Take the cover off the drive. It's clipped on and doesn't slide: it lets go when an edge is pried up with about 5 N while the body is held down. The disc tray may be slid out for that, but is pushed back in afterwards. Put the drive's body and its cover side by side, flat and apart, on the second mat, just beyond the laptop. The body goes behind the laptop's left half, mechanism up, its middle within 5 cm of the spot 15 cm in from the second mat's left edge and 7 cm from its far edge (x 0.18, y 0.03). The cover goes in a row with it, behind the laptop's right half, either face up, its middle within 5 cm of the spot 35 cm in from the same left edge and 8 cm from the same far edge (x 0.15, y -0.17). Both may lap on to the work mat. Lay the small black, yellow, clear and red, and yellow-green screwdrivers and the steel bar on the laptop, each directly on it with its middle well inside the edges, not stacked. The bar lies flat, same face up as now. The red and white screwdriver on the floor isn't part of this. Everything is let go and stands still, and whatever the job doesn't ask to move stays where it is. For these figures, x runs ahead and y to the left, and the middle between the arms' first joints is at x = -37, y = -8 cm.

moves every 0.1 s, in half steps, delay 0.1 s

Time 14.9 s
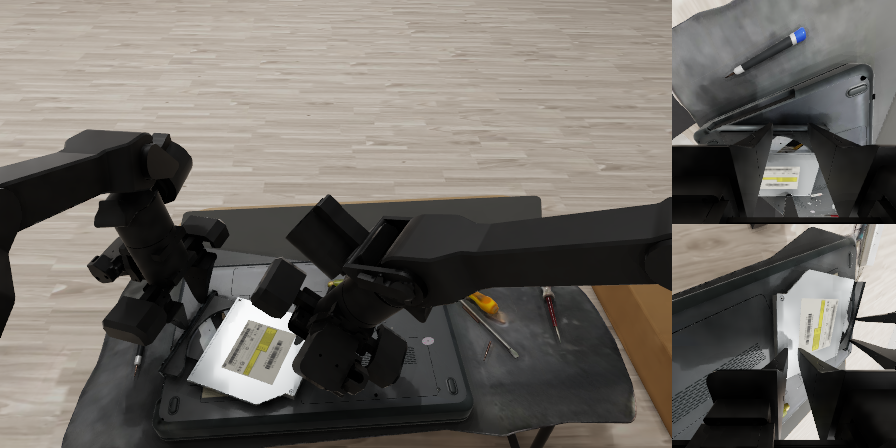C544 R490632332452586518418449528012 L452634344515599496531500595040

R504498499498500494500 L480492504
R506486498498500492500 L498474499
R510488497497502489500 L532476488
R513494496493500485500 L559482480
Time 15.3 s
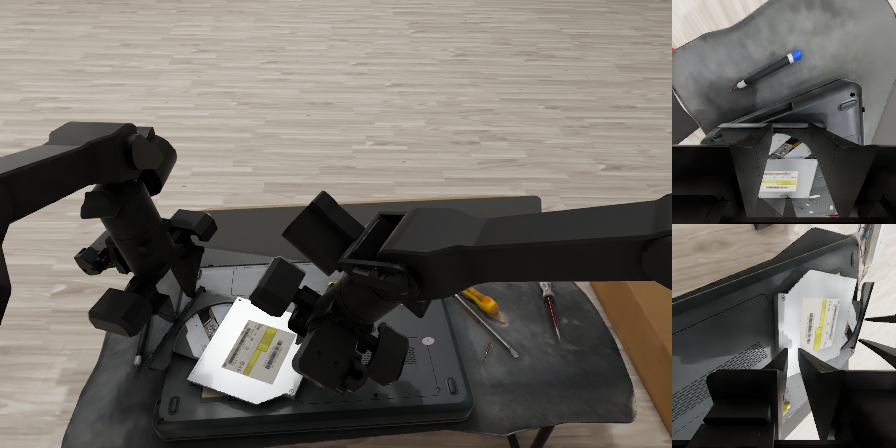C544 R490631332456588517417453529012 L450632345514599495531500595040

R515498495493500485500 L565492474
R515500495495500485500 L556492479
R508500498498500492500 L528496487
L509500495
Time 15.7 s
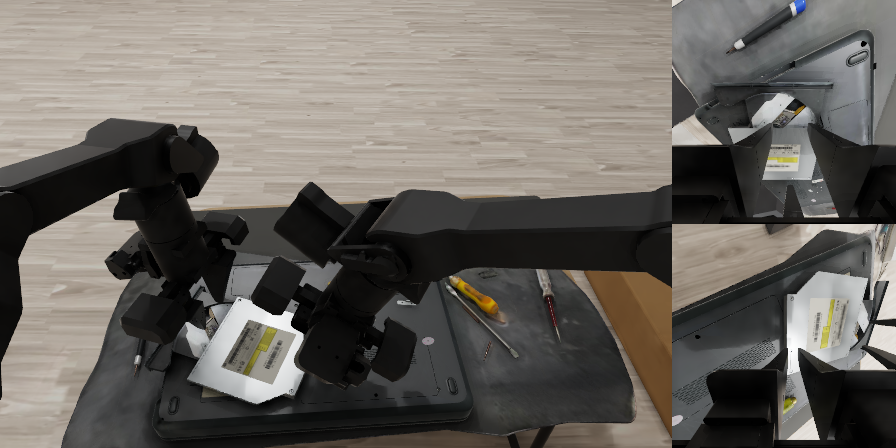C544 R493631331464593513413462530012 L461630341514599495531501595040

hold
hold
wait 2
R500508500 L496512501498500494500
R498512501 L495526504497500489500
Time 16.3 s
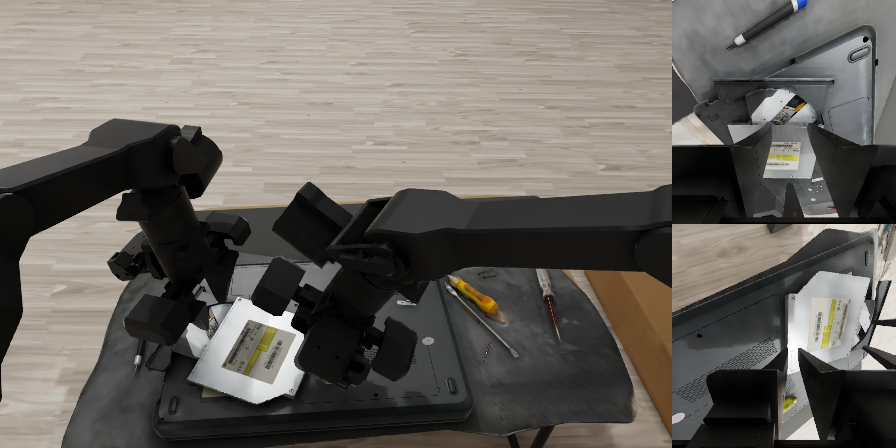C544 R493631331465593513412462530012 L461630341514599495531501595040

R498516501 L496530501495500491500
R498516501 L501524502
R492512502 L501520502
R489508505 L499524498
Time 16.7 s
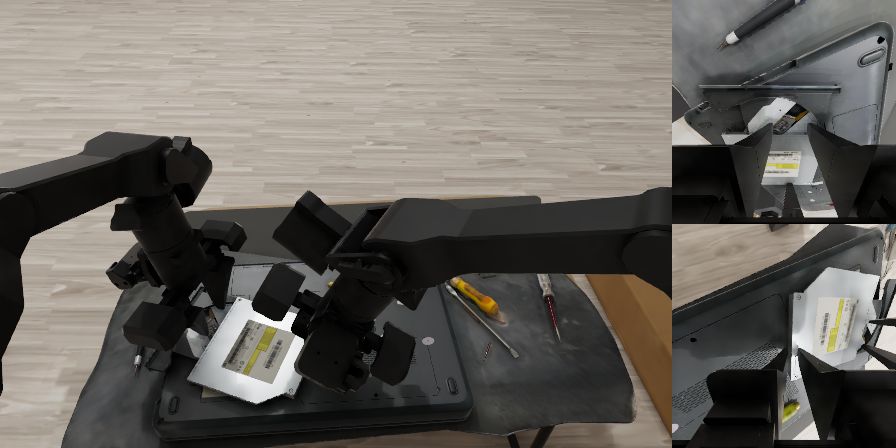C544 R493634331465593513412463530012 L461634341519598494530500595040

R485502507 L501520498
R485500505 L501516498
R489494503 L501514496
R491488505 L499514498
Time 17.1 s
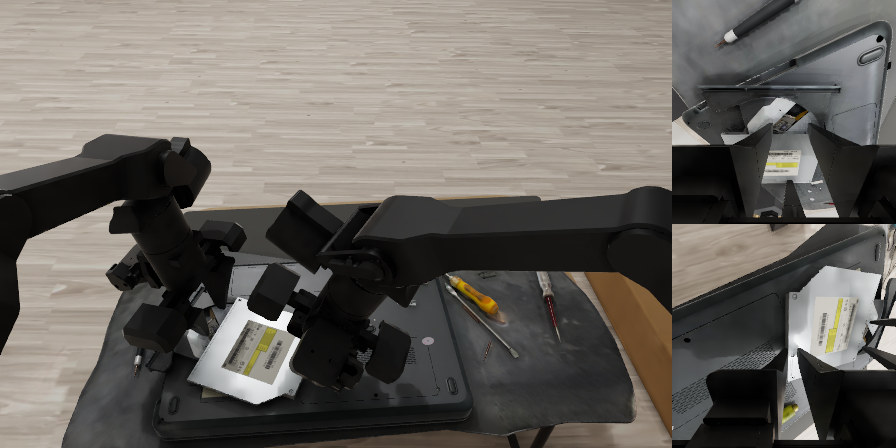C544 R492634331467593513412464531012 L461634341519598495530499595040

R490486503 L499514498
R492482502 L501516496
R494478502506498513500 L501512498
R494474502509498524500 L499514496
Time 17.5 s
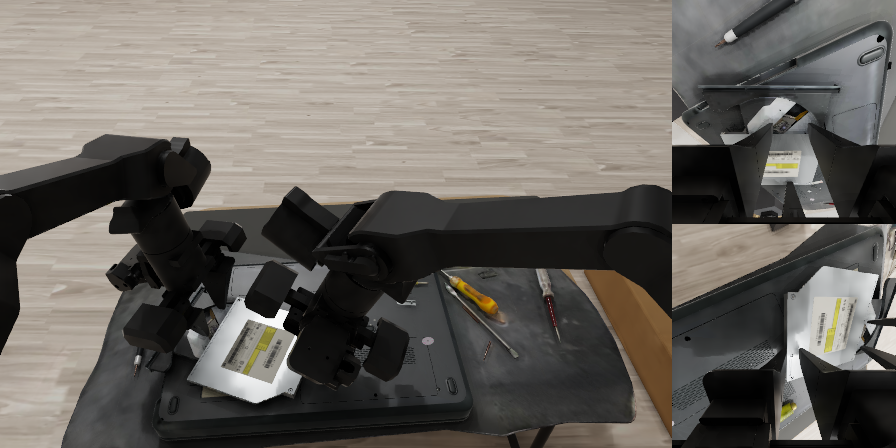C544 R492633332467593513412464531014 L461634341520598495530499595040

R494470502512498532500 L499514498
R494468500513500536500 L501514496
R494470502513500538500 L499514498
R494472500513500538500 L499514496
